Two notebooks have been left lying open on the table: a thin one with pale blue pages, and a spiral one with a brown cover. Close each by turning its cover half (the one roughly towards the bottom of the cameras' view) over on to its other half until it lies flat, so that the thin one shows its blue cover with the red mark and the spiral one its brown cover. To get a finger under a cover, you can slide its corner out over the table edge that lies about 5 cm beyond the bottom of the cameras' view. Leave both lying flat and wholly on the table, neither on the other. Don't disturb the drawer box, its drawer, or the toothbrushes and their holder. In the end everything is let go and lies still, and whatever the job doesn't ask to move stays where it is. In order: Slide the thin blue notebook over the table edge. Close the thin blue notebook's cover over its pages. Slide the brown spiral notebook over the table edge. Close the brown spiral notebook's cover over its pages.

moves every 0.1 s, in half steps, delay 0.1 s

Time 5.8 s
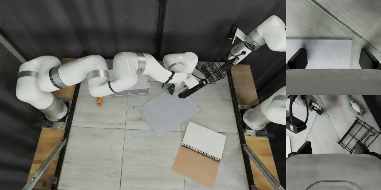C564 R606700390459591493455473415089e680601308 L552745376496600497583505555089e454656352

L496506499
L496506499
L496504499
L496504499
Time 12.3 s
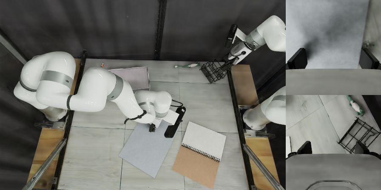C564 R606700390459591493455473415089e680601308 L518745321497600495549505587090e434618325

L482500468
L480500468500498500500
L480500466
L482500468500498500500
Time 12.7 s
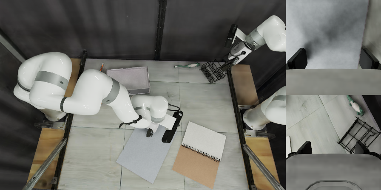C564 R606700390459591493455473415089e680601308 L514745315498600495547506588090e432617323

L484500469
L482500468500498500500
L482500468
L482500468500498500500
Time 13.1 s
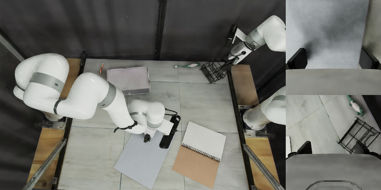C564 R606700390459591493455473415089e680601308 L511745308498600495545505589090e430615321

L484500469
L484500469500498500500
L484500469
L482500466499498502500
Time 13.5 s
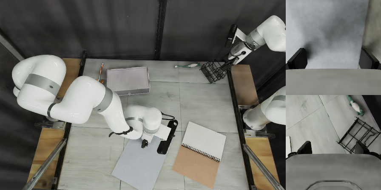C564 R606700390459591493455473415089e680601308 L508745302498600495543505590090e428615318

L482500466
L483500464500498500500
L500500500500500500500
L500500500500500500500
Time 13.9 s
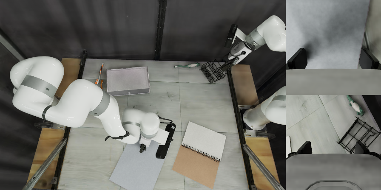C564 R606700390459591493455473415089e680601308 L505745297497600495543506590090e427614317

L508500515501492498500
hold
L501500504
L500500500
